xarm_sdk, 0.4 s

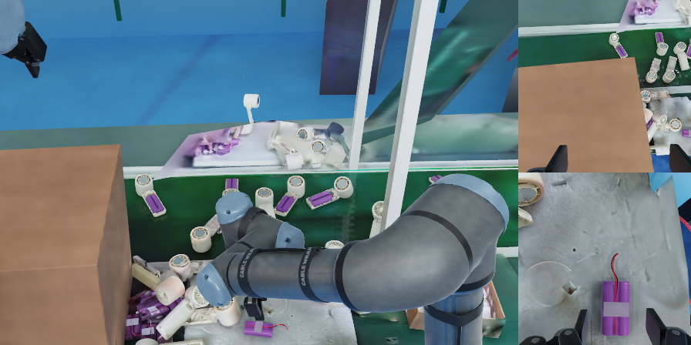R 440 -54 95, -3 -18 -98, -99 15 0, 55. L 382 342 733, 46 -1 -89, -2 -100 0, 88. Camera -400 -29 1120, 80 -2 -60, -2 -100 0
right.set_servo_cartesian([439.5, -54.1, 95.2, 179.7, -10.7, -98.3])
right.set_gripper_position(537)
left.set_servo_cartesian([382.3, 341.5, 732.7, 180.0, -27.4, -1.1])
left.set_gripper_position(850)

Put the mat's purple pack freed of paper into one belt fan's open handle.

right.set_servo_cartesian([437.9, -39.5, 82.0, 179.9, -11.2, -100.4])
right.set_gripper_position(539)
